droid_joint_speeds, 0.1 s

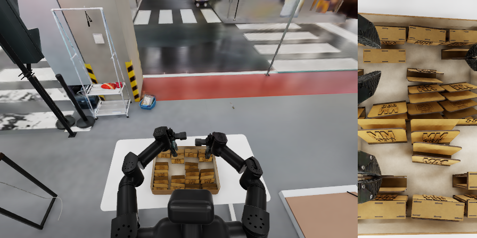R joints -70 -29 73 -64 8 34 76, 581 -194 96, 2 13 -99, 100 -4 1, 3. L joints -80 13 -78 -57 4 36 -75, 590 37 159, -1 -27 -96, -100 5 0, 42. Camera -98 42 1249, 69 -3 -72, -5 -100 -1

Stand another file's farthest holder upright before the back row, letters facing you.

[0.03, 0.03, 0.00, 0.08, 0.00, -0.05, -0.06, 1.00, 0.00, 0.00, 0.00, 0.00, 0.00, 0.00, 0.00, 0.55]
